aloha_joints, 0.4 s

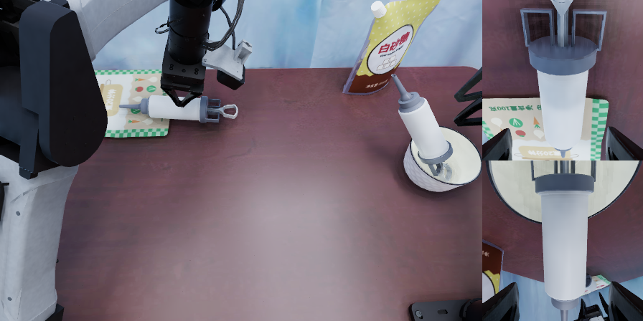R joints -19 94 78 -78 -33 102, 290 -314 155, 13 54 -83, -86 48 18, 63. L joints -28 133 123 -82 -12 66, 409 128 92, 8 19 -98, -99 9 -6, 64. Camera -11 56 535, 50 -5 -86, -6 -100 2
[-0.497, 2.316, 2.154, -1.430, -0.205, 1.157, 0.65, -0.338, 1.640, 1.357, -1.355, -0.578, 1.780, 0.64]

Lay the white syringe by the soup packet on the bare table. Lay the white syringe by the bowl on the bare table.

[-0.504, 2.314, 2.053, -1.296, -0.205, 1.156, 0.64, -0.274, 1.632, 1.263, -1.189, -0.544, 1.888, 0.63]
